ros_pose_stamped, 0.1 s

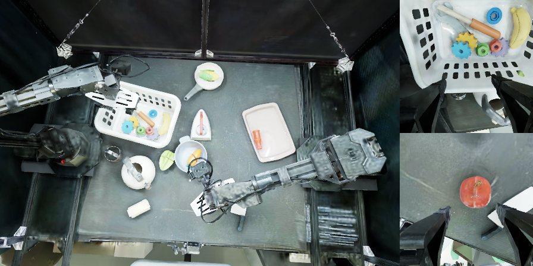R -154 -62 78, -1 2 -100, 56 -83 -2, 59. L 114 262 172, 0 1 -100, -19 -98 -1, 60. Camera -164 -11 962, 26 1 -97, 5 -100 0
right_pose: {position: {x: -0.1540, y: -0.0618, z: 0.0781}, orientation: {x: -0.957, y: -0.291, z: 0.000, w: 0.010}}
right_gripper: {position: 0.0595}
left_pose: {position: {x: 0.1136, y: 0.2616, z: 0.1723}, orientation: {x: -0.996, y: 0.094, z: 0.000, w: 0.005}}
left_gripper: {position: 0.0598}

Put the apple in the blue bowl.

right_pose: {position: {x: -0.1525, y: -0.0661, z: 0.0727}, orientation: {x: -0.958, y: -0.287, z: 0.000, w: -0.001}}
right_gripper: {position: 0.0601}
left_pose: {position: {x: 0.1137, y: 0.2616, z: 0.1724}, orientation: {x: -0.996, y: 0.093, z: 0.001, w: 0.006}}
left_gripper: {position: 0.0602}
